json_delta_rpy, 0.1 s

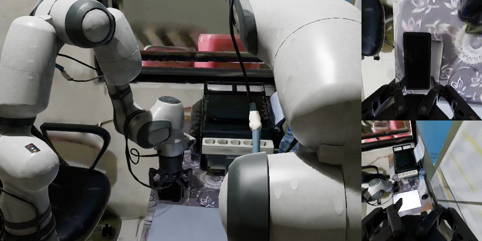R 294 -245 556, 46 -2 -89, -1 -100 1, 89. L 409 87 6, 0 0 -100, 31 -95 0, 75. Camera -582 -302 828, 84 30 -45, 34 -94 0

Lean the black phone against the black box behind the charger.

{"right": {"grip": 1.00}, "left": {"position": {"x": -0.3, "y": -0.1, "z": 0.8}, "grip": 0.39}}
